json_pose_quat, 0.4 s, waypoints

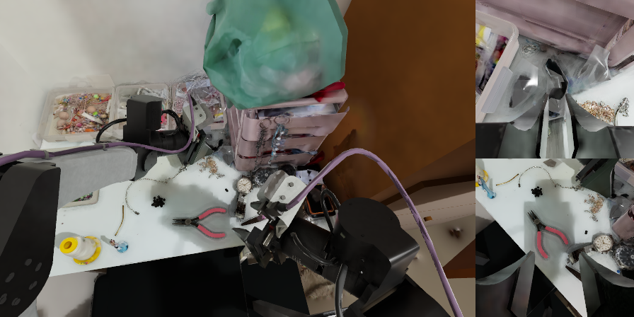R 218 -91 152, 64 67 -37, 72 -70 0, 51. L 447 -42 20, 29 -85 -44, -94 -35 5, 17. Camera 122 -27 564, 46 -14 -88, -16 -98 8
{"right": {"position": [0.218, -0.091, 0.152], "rotation": [0.219, -0.764, -0.322, -0.514], "gripper": 0.051}, "left": {"position": [0.447, -0.042, 0.020], "rotation": [0.317, 0.705, -0.474, 0.422], "gripper": 0.017}}

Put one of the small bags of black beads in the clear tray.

{"right": {"gripper": 0.052}, "left": {"position": [0.452, -0.043, 0.047], "rotation": [0.314, 0.696, -0.477, 0.435], "gripper": 0.000}}
